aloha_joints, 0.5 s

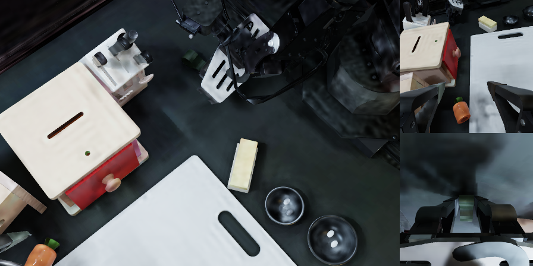R joints -30 -6 70 -94 23 134, 188 -299 15, 55 15 -82, -28 96 -1, 20. L joints 10 -7 55 -5 -14 19, 74 74 119, 15 -81 -56, -98 -3 -21, 61. Camera -110 -25 697, 30 -25 -92, -65 -76 0
[0.180, -0.120, 0.955, -0.087, -0.243, 0.337, 1.00, -0.525, -0.099, 1.228, -1.646, 0.410, 2.335, 0.33]

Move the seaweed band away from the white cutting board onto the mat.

[0.180, -0.120, 0.955, -0.087, -0.243, 0.337, 1.00, -0.525, -0.101, 1.229, -1.653, 0.407, 2.345, 0.57]
